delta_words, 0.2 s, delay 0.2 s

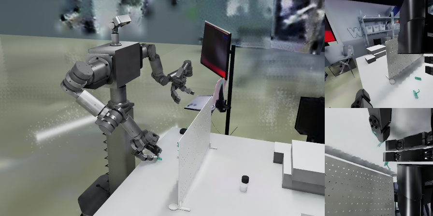R -30 976 1792, 79 55 -27, -50 33 -80, 13, tips -109 -56 138, -100 -69 134, -77 -85 133, -51 -80 42, -35 -101 42. L 196 675 2187, 87 39 -31, -19 -32 -93, 168, tips -105 4 160, -204 187 112, -182 211 113, -47 84 41, -29 104 40. Camera 1015, 0 34 94, 100 0 0

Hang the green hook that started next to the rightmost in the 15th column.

R left 8 up 4 near 24 tipaway 11 cw 12 tipleft 2 close 2t499500500i500500500r500500499l500500499 Lt500500500i500500500m500500500l500500499
